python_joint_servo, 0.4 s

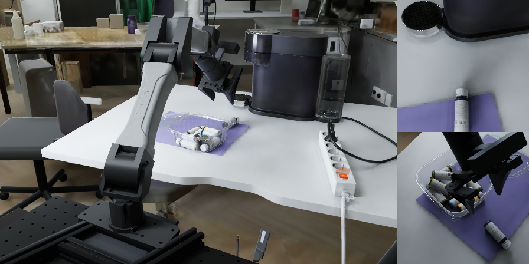R joints 11 141 124 -29 15 14, 608 86 112, 71 -13 -69, -17 -99 1, 74. Camera -466 -406 500, 81 44 -39, 48 -88 0
arm.servo_j([0.196, 2.454, 2.166, -0.512, 0.266, 0.251])
arm.gripper.move(0.074)

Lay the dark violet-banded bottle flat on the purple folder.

finish()
